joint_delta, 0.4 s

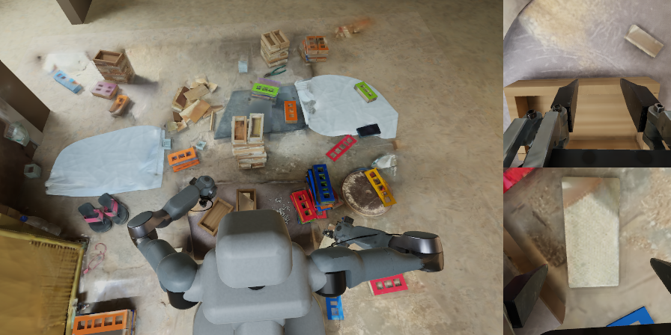R joints -32 12 -61 100 126 -1 33, 242 -443 98, 15 -9 -98, -54 -84 -1, 101. L joints 11 -53 51 -73 -145 -4 -67, 496 248 127, 9 13 -99, 78 -62 -1, 43. Camera -101 2 1587, 49 -2 -87, -7 -100 -2

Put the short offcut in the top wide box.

R500500500500500500500501 L507414382664435362456501
